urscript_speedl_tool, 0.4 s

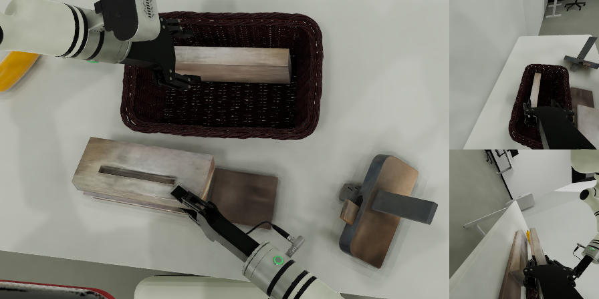R -192 757 91, -79 17 59, 5 -94 33, 28. L -175 690 288, 45 87 19, 13 15 -98, 59. Camera 850, -17 96 21, 99 17 0

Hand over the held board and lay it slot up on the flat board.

speedl(in_tool([-0.004, -0.020, 0.017, 0.04, -0.01, 0.09]), a=5) # right
rq_move(255) # right
speedl(in_tool([-0.007, -0.020, 0.022, -0.08, 0.04, 0.42]), a=5) # left
rq_move(3) # left
